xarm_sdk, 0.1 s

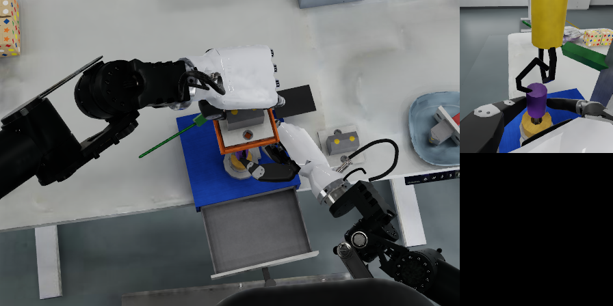R 406 0 138, 8 97 -25, 100 -8 0, 19, tips -15 124 191, -16 171 200, -26 128 150, -48 134 144, -69 139 137. L 417 0 306, -20 -6 -98, 19 -98 2, 51, tips 57 120 194, 59 192 202, 60 136 146, 80 139 136, 101 145 128. Camera 95 35 1181, 29 -1 -96, -5 -100 0
right.set_servo_cartesian([406.4, 0.0, 138.2, 179.1, -75.8, 86.1])
right.set_gripper_position(172)
right.move_thumb(-15.1, 123.7, 191.1)
right.move_index(-16.3, 171.2, 200.2)
right.move_middle(-26.3, 127.7, 149.8)
right.move_ring(-47.8, 134.2, 143.6)
right.move_little(-68.8, 139.5, 137.5)
left.set_servo_cartesian([416.7, -0.2, 305.9, 178.9, 11.9, 10.5])
left.set_gripper_position(448)
left.move_thumb(57.4, 120.1, 193.6)
left.move_index(59.4, 192.4, 201.7)
left.move_middle(59.8, 135.5, 146.3)
left.move_ring(79.8, 139.4, 136.4)
left.move_little(100.7, 144.7, 128.5)

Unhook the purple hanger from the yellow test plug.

right.set_servo_cartesian([394.1, -4.0, 139.4, 178.5, -75.8, 86.5])
right.set_gripper_position(17)
right.move_thumb(-15.1, 123.6, 191.1)
left.set_servo_cartesian([413.4, 2.7, 297.9, 180.0, 12.6, 10.6])
left.set_gripper_position(296)
left.move_thumb(57.3, 119.4, 193.6)
left.move_index(59.4, 192.1, 201.7)
